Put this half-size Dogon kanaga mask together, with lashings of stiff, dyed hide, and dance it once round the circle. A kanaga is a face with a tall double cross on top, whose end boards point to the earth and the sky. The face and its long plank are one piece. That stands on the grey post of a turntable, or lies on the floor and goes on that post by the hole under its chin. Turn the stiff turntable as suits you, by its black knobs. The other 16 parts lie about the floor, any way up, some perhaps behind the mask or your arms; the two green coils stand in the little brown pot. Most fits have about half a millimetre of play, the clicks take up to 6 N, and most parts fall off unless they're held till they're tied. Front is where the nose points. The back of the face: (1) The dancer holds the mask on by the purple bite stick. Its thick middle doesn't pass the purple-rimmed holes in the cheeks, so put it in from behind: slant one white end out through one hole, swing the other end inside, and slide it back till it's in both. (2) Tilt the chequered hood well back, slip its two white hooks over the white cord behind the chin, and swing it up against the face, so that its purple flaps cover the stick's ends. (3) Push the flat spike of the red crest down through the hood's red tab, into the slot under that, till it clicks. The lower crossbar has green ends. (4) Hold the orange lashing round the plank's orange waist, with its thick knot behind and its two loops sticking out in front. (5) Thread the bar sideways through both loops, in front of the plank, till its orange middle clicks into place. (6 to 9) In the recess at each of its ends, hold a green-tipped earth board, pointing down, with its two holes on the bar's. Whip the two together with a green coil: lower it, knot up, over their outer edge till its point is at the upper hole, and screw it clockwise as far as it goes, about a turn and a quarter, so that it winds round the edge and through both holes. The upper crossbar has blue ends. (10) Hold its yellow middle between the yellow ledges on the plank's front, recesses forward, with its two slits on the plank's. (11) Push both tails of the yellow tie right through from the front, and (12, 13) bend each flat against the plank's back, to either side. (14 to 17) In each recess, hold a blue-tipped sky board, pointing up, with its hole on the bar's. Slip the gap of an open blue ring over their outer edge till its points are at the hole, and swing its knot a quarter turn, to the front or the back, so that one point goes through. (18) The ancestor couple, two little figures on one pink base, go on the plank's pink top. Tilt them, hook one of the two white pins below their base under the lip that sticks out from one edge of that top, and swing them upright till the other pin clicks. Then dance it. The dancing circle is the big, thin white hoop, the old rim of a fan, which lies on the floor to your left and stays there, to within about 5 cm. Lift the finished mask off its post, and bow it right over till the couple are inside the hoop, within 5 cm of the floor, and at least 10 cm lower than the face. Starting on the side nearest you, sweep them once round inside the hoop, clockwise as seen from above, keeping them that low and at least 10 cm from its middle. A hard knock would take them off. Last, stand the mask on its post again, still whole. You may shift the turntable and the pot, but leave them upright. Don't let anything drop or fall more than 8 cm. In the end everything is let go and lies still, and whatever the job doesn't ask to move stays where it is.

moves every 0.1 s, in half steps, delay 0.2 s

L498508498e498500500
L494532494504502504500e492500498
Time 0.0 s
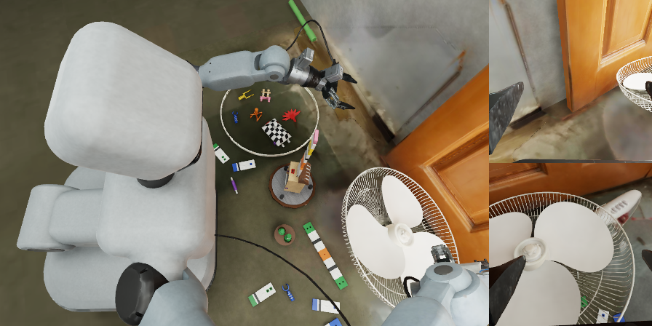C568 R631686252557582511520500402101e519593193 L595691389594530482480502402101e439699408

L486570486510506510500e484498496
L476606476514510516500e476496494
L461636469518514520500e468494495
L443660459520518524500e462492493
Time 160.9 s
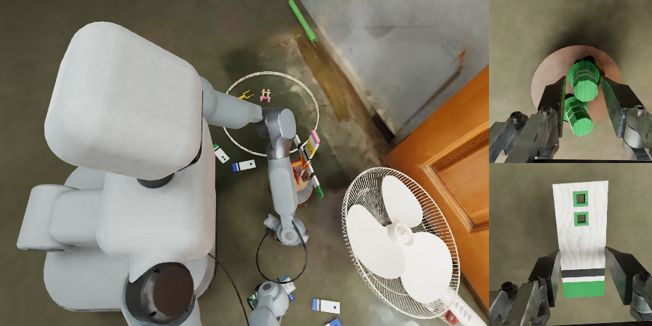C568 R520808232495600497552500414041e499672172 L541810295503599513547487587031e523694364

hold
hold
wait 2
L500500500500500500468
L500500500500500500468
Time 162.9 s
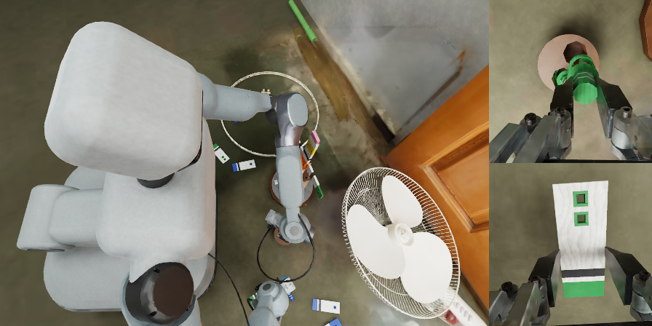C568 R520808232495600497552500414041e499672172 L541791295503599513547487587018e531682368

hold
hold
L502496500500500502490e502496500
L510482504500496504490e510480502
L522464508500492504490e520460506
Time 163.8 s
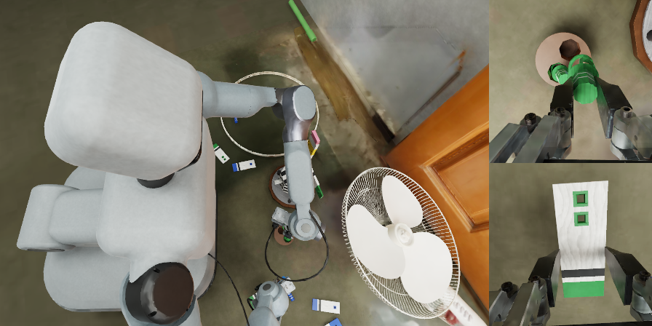C568 R520808232495600497552500414041e499672172 L544782297497599513543489590018e536671369

L544386507498482508490e524388512
L538378501496482508490e516386510
L532374497494482508490e508384512
L526376494492482506490e500388512
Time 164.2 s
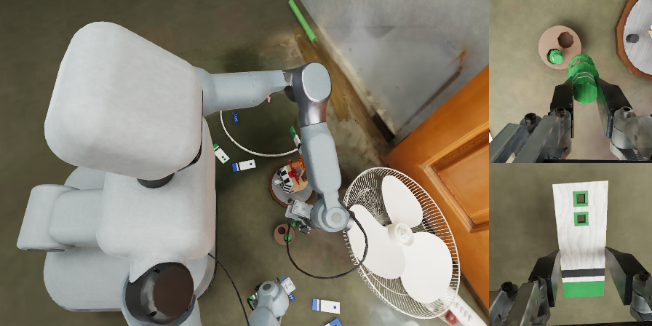C568 R520808232495600497552500414041e499672172 L551760297487599510530495595018e541651371

L518382490492484506490e494398510
L512394490494486506490e490410508
L508412490494488504490e488426506
L506434492494492502490e488444506
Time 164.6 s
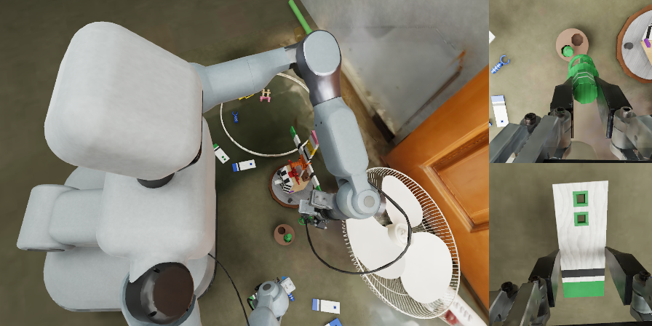C568 R520808232495600497552500414041e499672172 L554735295479598502518502598018e542630373

L504462496496494500490e492468504
L502486500e496488502
hold
hold
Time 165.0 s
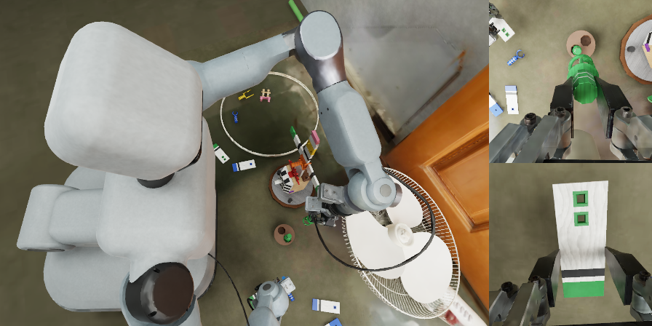C568 R520808232495600497552500414041e499672172 L555724293477597497512506599018e540619374

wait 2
L498498500500498502490e500496498
L492496494500488502490e498488498
L490496490500474504490e494476498
L486494488498464504490e490464498
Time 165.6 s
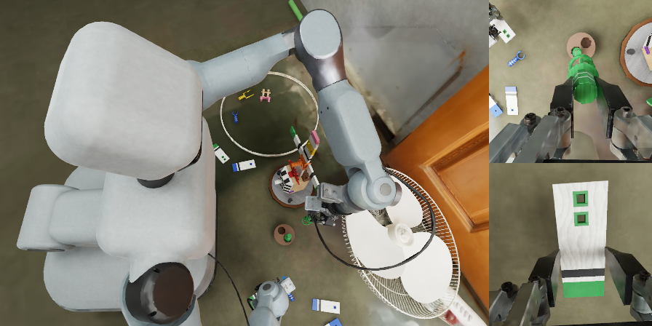C568 R520808232495600497552500414041e499672172 L554723293476597496509506599018e540618374

L494494492500454502490e486454500
L500492498502446502490e482448500
L514494510506438500490e478444500
L526498524510434496490e474440500
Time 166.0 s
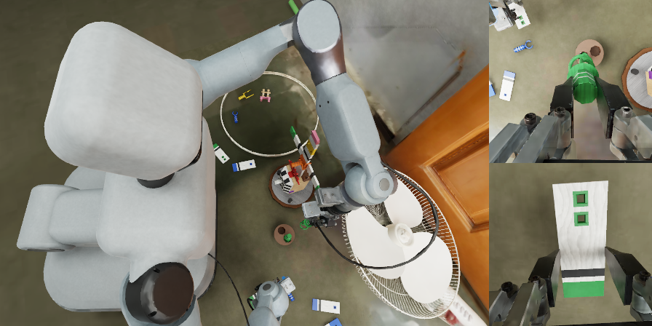C568 R520808232495600497552500414041e499672172 L552722290476596487478507597018e537610374

L539500541512432492490e472438501
L545498559514432490490e468440501
L549498575518434488490e468444501
L546496585520440486490e470450501
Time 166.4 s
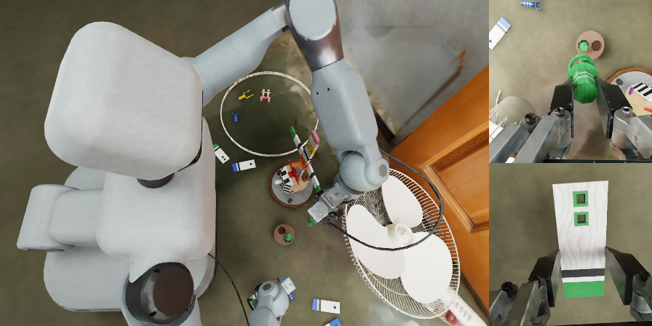C568 R520808232495600497552500414041e499672172 L558721294487598483433504574018e532599374

L538494587520448488490e472456501
L527492582518458490490e476464500
L519492566514468492490e480474500
L509496540508482496490e488484500
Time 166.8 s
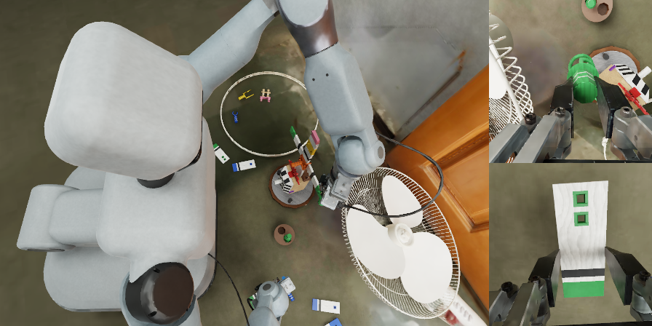C568 R520808232495600497552500414041e499672172 L568720311501600494408503540018e526589374

L504498516502494498490e496494500
hold
hold
hold
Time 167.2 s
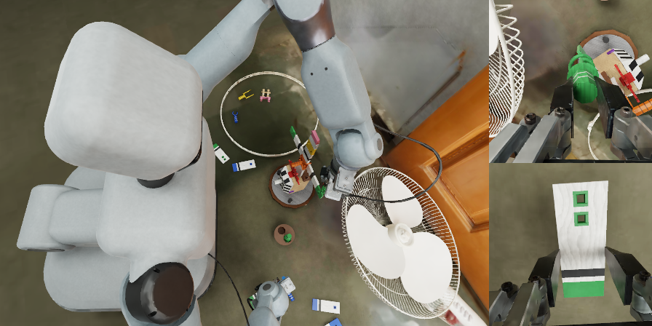C568 R520808232495600497552500414041e499672172 L570720318505600499404505529018e524586374

hold
R508502502500500496490e502502502
R532508509500498488490e506508508
R562514521498494476490e512518516
R591514534497494464490e516528524
R609508548499494454490e521534530
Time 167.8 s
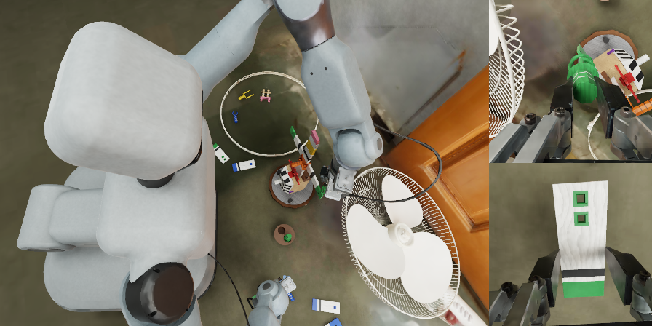C568 R526809233503600496553495415041e500673173 L570720318505600499404505529018e524586374

R621496566503492446490e523538538
R626480588507492442490e525542544
R622458606513494440490e523546550
R614436624519496438490e523548556
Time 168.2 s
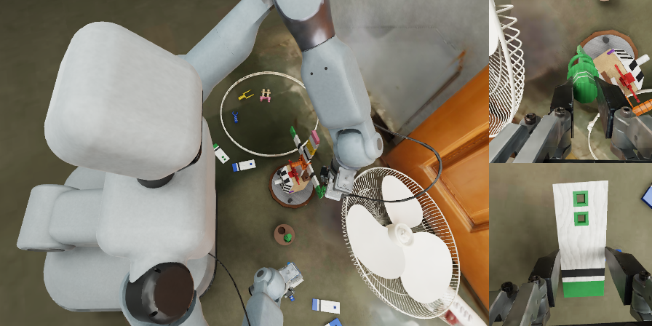C568 R551807245539592498552476418041e504680180 L570720318505600499404505529018e524586374

R594418632525498438490e521550560
R573404637531500439490e517548562
R548396633537500445490e515544562
R526394626539500453490e513540560
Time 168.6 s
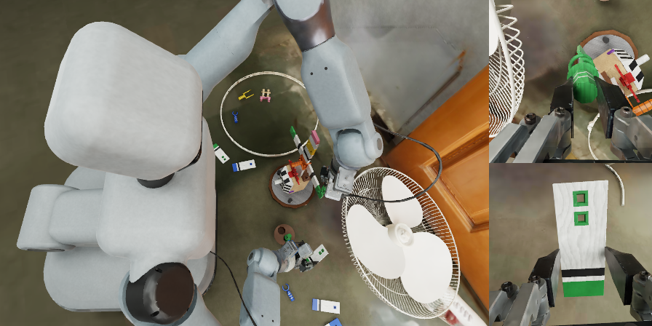C568 R575790271578562512539467414041e509689191 L570720318505600499404505529018e524586374

R508398610541500461490e509536558
R494406598541500467490e505532554
R485422578536500473490e503528548
R481440562530498481490e503522540
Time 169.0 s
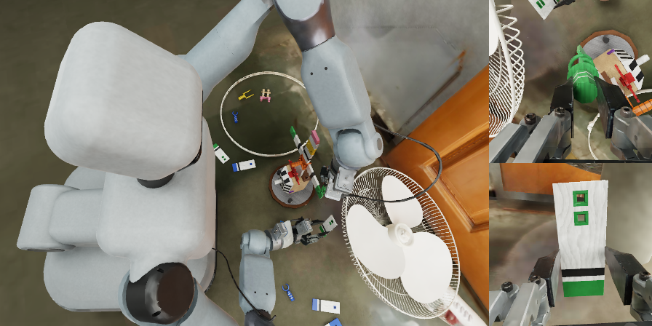C568 R581766297593526525530483406041e511697203 L570720318505600499404505529018e524586374

R483460542524498488490e501516530
R488478524514500494490e500510518
R494496510e500506508
R498502504
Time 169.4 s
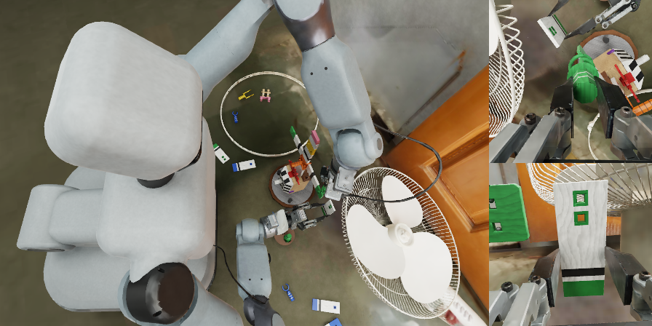C568 R579754308595508529529499404041e512701210 L570720318505600499404505529018e524586374

hold
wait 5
R492500516
R485500534
R481500542e464534519
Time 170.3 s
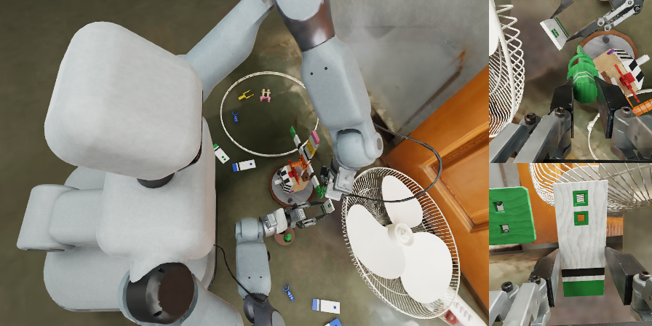C568 R578754309596507528529500404041e511702211 L570720318505600499404505529018e524586374

R485500534e454536511
R492504516
R496500516
R496500516e472520507
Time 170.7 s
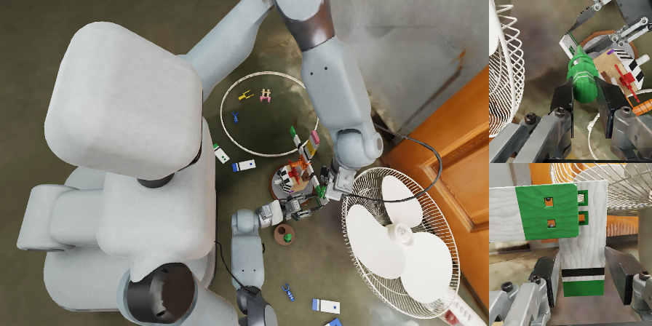C568 R574754317595508529529500404041e506708215 L570720318505600499404505529018e524586374

R494500516e464522505
R494504510
R498500510
R494500504
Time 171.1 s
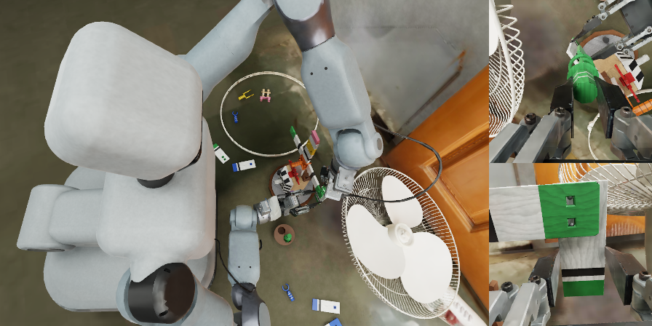C568 R573754321595507529529500404041e502711217 L570720318505600499404505529018e524586374

R492500500e470514495
R490500500e464514493
R492504494
R498500496
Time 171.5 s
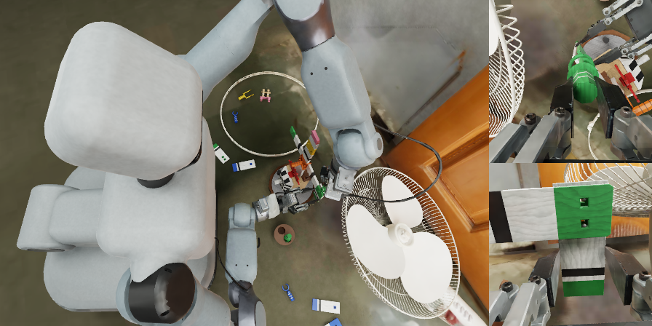C568 R571754322595507529529500404041e499713218 L570719318505600499404505529018e524586374

hold
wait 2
R500498496
R498498496
hold
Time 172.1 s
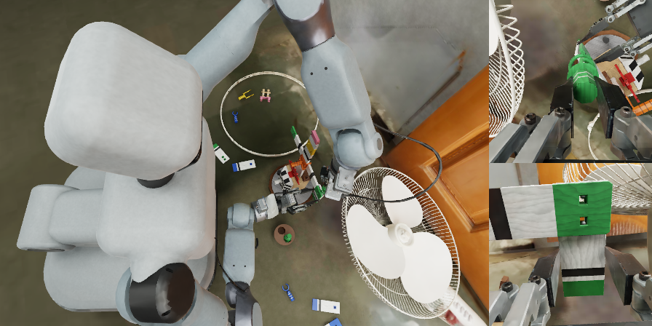C568 R571754322595507529529500404041e497713217 L570719318505600499404505529018e524586374

Re490504496
Re490504496
hold
hold
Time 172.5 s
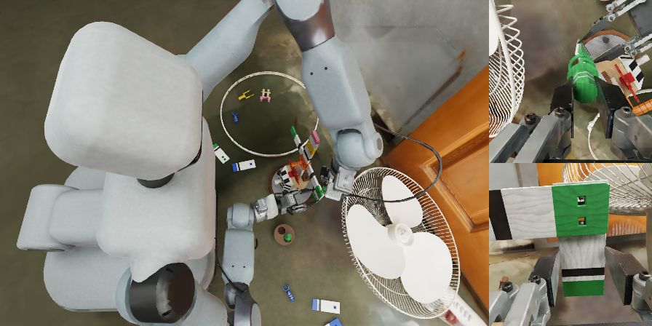C568 R570754321595507529529500404041e496714217 L570719318505600499404505529018e524586374

hold
L500514500500516500490
L500526498500530502490
L496532500502534502490
L500532500502534500490
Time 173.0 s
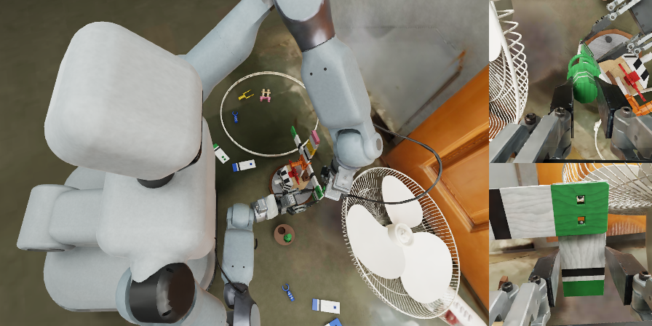C568 R570754321596508529529500404041e495714217 L570721318505600498407505537018e524586374

L500520500502520500490e514526516
L502518502500510502490e512530522
L502518496498510502490
L502516498500508500490
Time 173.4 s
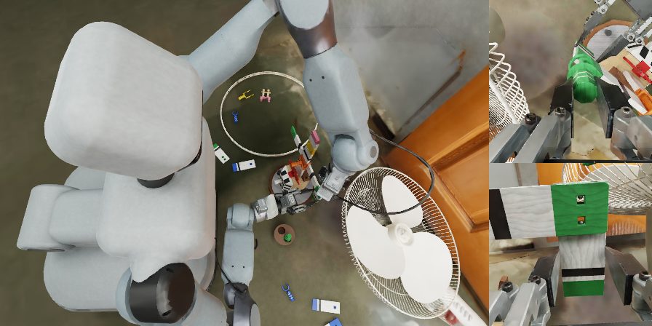C568 R570754321595508529529500404041e495714217 L569726318504600499416504554018e527590373

L500514500
L500516502e508524516
L500512502e508524518
L498512498
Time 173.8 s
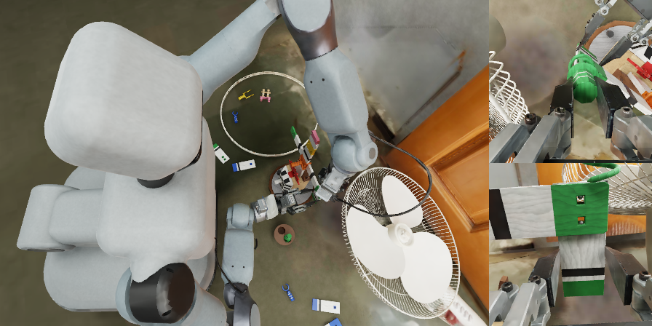C568 R570754321595508529529500404041e495714217 L570729318504600498418504558018e528592375

L502512498
L502512500
L502506500
L502502500e502510508
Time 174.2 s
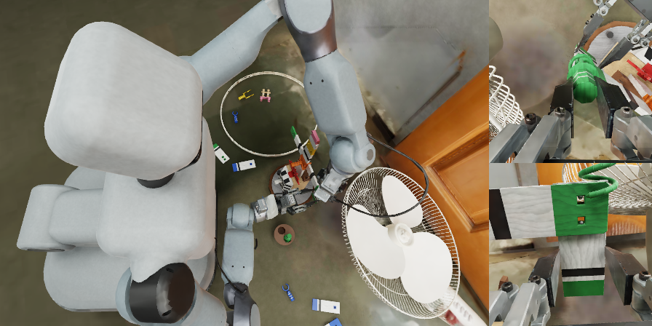C568 R570754321595508529529500404041e495714217 L569731318503600498418504558018e530595377

Le502510508
hold
hold
hold
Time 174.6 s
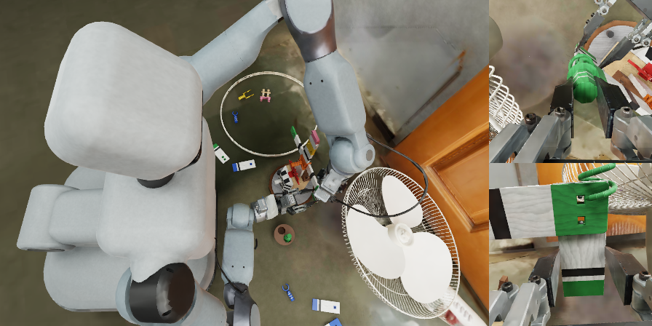C568 R570754321595508529529500404041e495714217 L569731318504600498418504558018e530597377

hold
L502502504
L500500506
L500500504500520500490
L498500502502538500490
L498500502502542498490
L500500502502544498490e500504504
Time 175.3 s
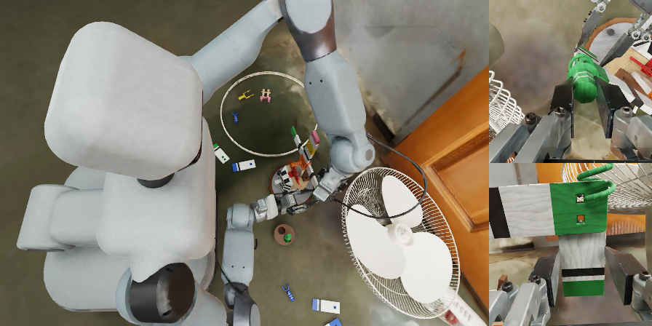C568 R570754321596508529529500404041e495714217 L569732318503600497425504566018e530597378

L500500502502544500490e500506506
L498500500502542500490
L500500500502542498490
L500502500502544498490
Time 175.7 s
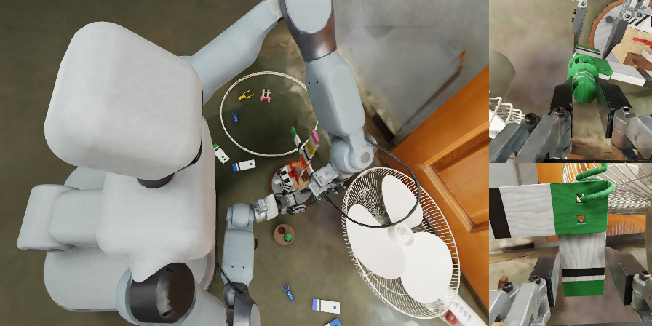C568 R570754321595508529529500404041e495714217 L569732318504600498451504587018e530597377

L500500500502544500490e500506506
L500500502502542500490e500510510
L500500500502542498490
L502500500502542498490
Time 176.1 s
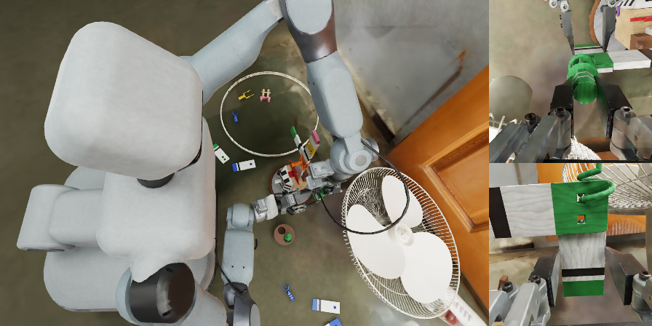C568 R570754321595508529529500404041e495714217 L569732318504600498482503598018e530597377

L500500502502542498490
L502500502502542498490
L500500500502544500490e502512512
L500502500502544500490e502514514
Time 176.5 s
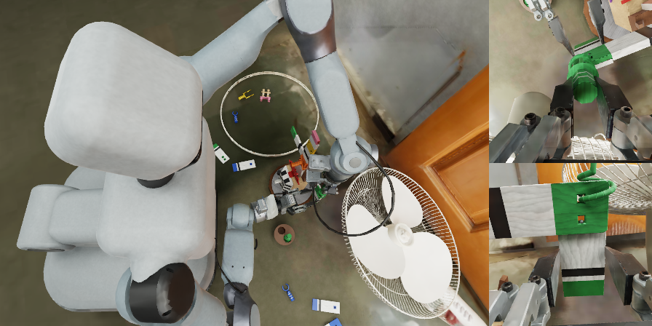C568 R570754321595508529529500404041e495714217 L569732319504600498514501599018e530598378

L502502500500554498490
L500502500502566498490
L500502500502570498490e500496494
L498502498502572500490e497468466
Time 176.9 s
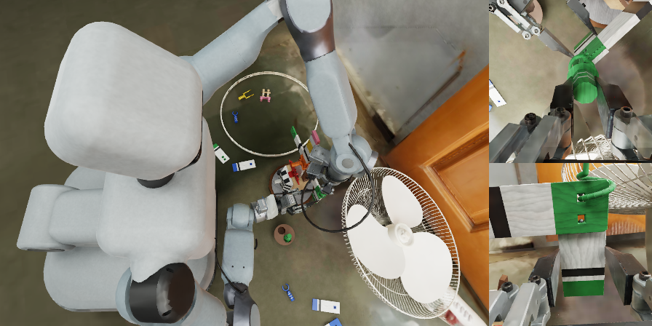C568 R570754321596508529529500404041e495714217 L569732319504600498552500585018e530600380

L500500502504570498490
L502498502504570498490
L500500500502570498490e495464454
L500502500502570498490e493450436
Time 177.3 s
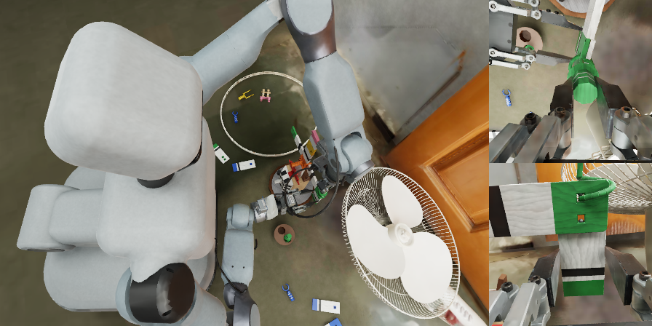C568 R570754321596508529529499404041e495714217 L569733319504600497589497545018e530597377

L500500502504572498490
L500500502504572498490
L500500502504572498490
L500500500504572498490
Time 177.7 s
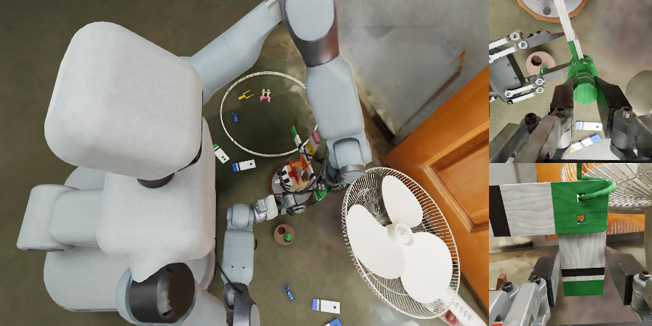C568 R570754321596508528529499404041e495714217 L569733319504600497600496492018e529591369

L500500500504572498490e500502504
L500500500502572498490e502508516
L498502498500570500490
L498502500504570500490
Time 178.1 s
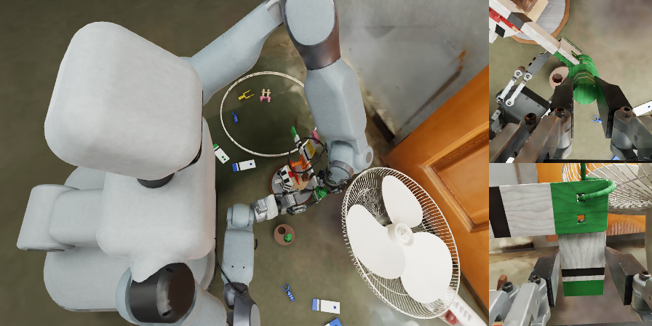C568 R570754321595508529529499404041e495714217 L570733320504600497580495440018e529589366

L498502500504570498490
L498502500502572498490e500500500
L498500500502540500490e500504506
L498500500500506500490
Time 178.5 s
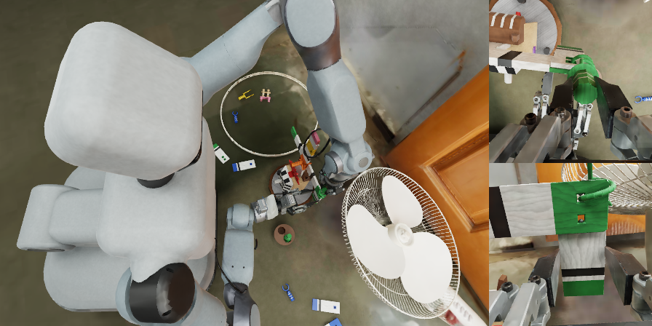C568 R570754321596508529529499404041e495714217 L570734319504600497537496407018e529589365

L498502500
hold
hold
hold
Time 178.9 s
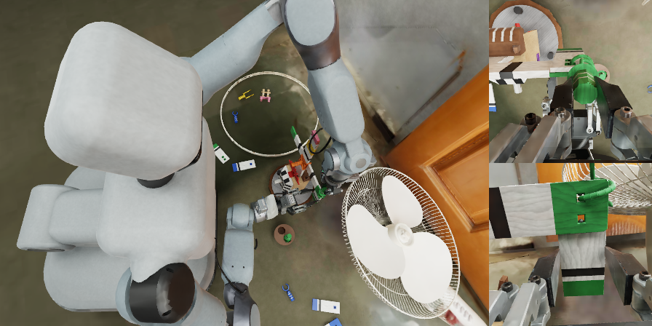C568 R570754321595508529529500404041e495714217 L570734319504600497528496404018e529589366

hold
L498502498500500500526
L498500500500500500526
L498500500500500502522
R500504498 L500498500500502500506
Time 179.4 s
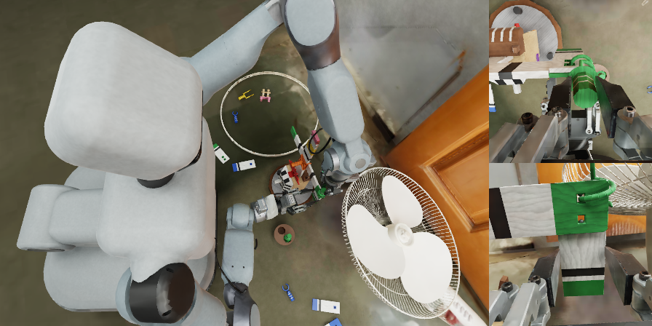C568 R570754321595507529529500404041e495714217 L570734319504600497528496404029e529589366

R500504498
hold
hold
L502498502498454502500
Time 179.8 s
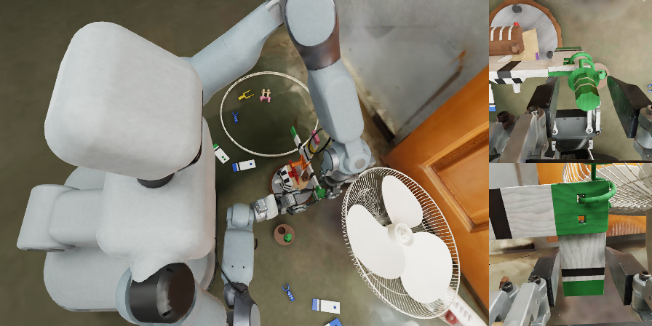C568 R570754321595507529529500404041e495714217 L570734319504600497527496404043e529590366

L500498500498410502500
L500500500498400502500
L498500498496400504500e505526538
L498502500494398504500e505532546
L498500496494398502500
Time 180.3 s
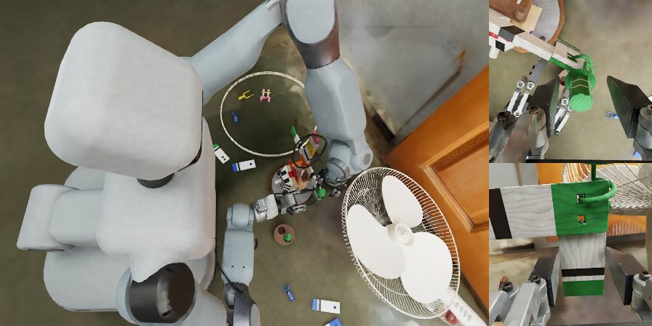C568 R570754321595507529529500404041e495714217 L570734320505600498579495439043e530592369

L500500496496400502500
L496500496494400504500
L496502496494400504500e502500498
L500500496496400502500e499470466
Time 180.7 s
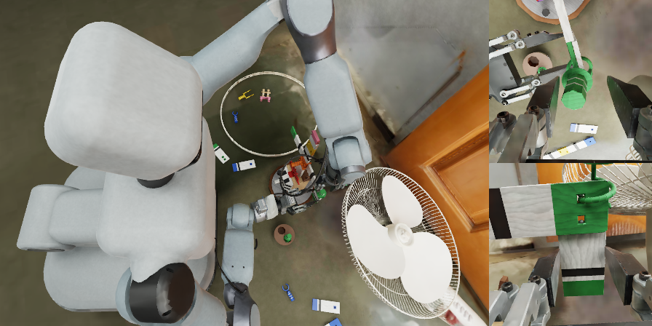C568 R570754321595507529529500404041e495714217 L570734320505600498599495514043e531598377

L508498504500390502500e497458450
L506496510500378502500e495462456
L506498512500368502500e495470464
L506496516500360504500e496482480
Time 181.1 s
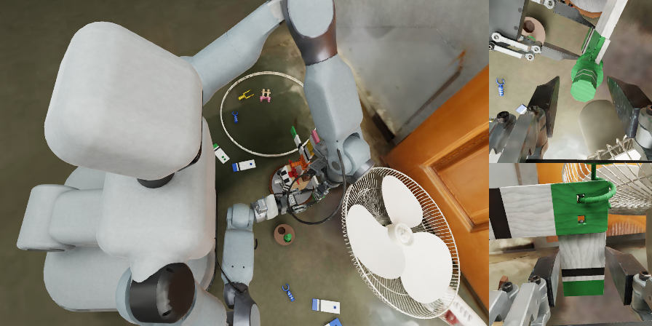C568 R570754321595507529529500404041e495714217 L568734317503600496572501569043e531597376

L502498518500358506500
L500498516500358506500
L500498514500366506500e502518524
L500498510498378504500e503528540
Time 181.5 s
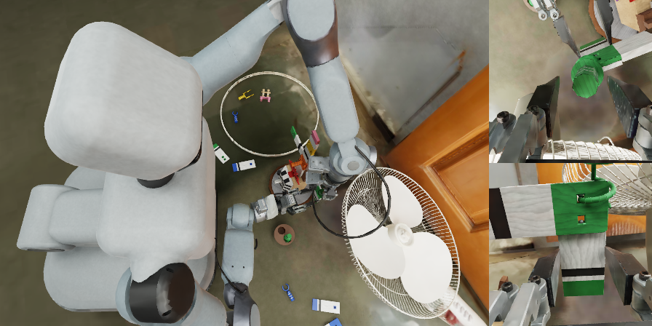C568 R570754321595507529529500404041e495714217 L569734317504600496498504600043e530595373

L500500498494394502500
L500500496496400502500
L500500496496400502500
L500500496496398502500
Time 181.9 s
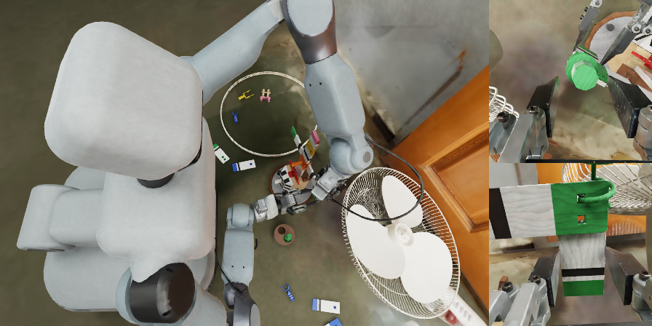C568 R570754321595507529529500404041e495714217 L570734319504600499421504561043e531599378

L500500496494398502500
L500500496494398502500e497452452
L508498510502438500500e497452452
L510496516504470498500e498472474
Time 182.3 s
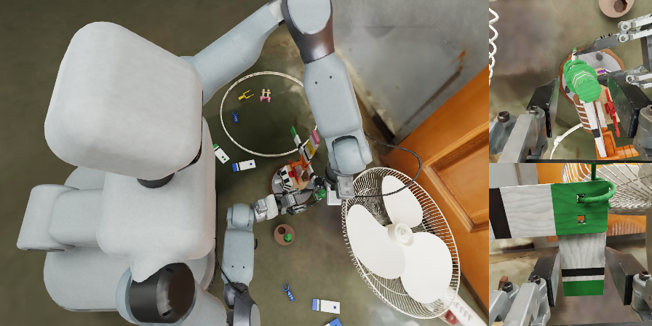C568 R570754321595507529529500404041e495714217 L569734317502600496400502492043e531603382

L508498512504494498500
L504498504
hold
L504498502
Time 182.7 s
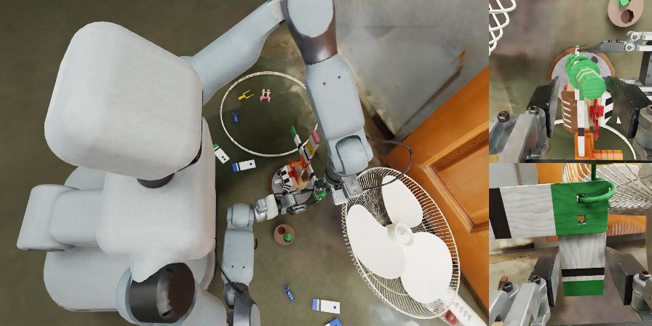C568 R570754321595507529529500404041e495714217 L569734318503600497404502472043e531598377

L504498502
hold
hold
hold
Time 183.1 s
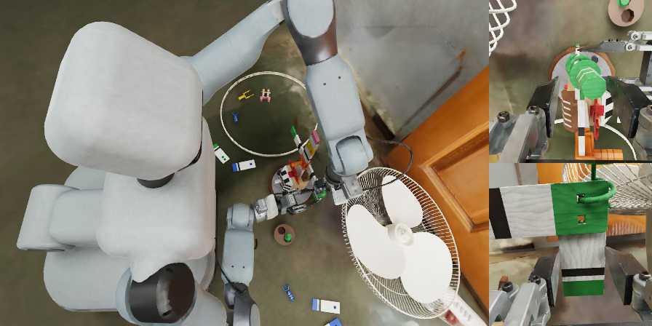C568 R570754321595507529529500404041e495714217 L570734318503600498404502472043e531597376

hold
L500500498502492494500
L498498498506484490500
L492500498508484490500e495466450
L494500498510486488500e495464442
L494500500510486488500
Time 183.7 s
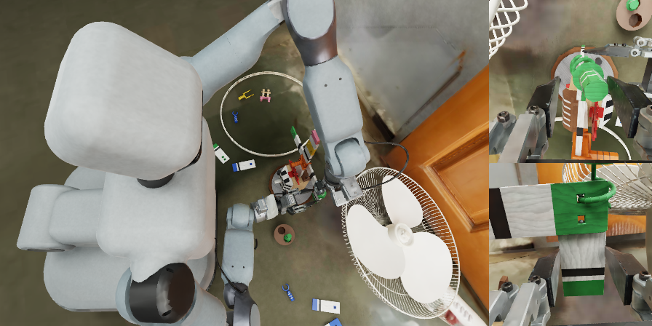C568 R570754321595507529529500404041e495714217 L570734318508600500407508464043e531595373

L492500498508484488500
L494500496504492494500e497486470
L494500494e496488478
hold
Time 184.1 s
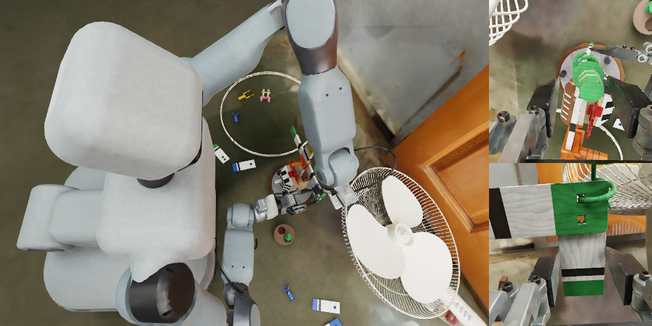C568 R570754321595507529529500404041e495714217 L570734318516598508413518454043e530591364

hold
hold
hold
L498500500500500500460
